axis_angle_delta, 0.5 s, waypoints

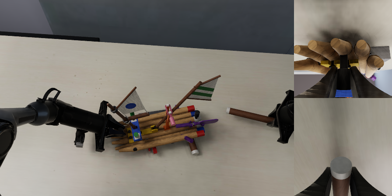R 381 -400 73, 27 12 -96, -94 26 -23, 22. L 301 89 56, 10 -79 -60, 99 13 1, 16. Camera -8 -31 734, 55 6 -83, 10 -99 0

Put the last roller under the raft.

right position: -2.7 0.0 5.1; rotation: -0.48 -0.15 0.86 43.2; gripper: 0.0
left position: 0.0 0.0 0.0; rotation: -0.86 0.51 0.01 0.1; gripper: 0.0
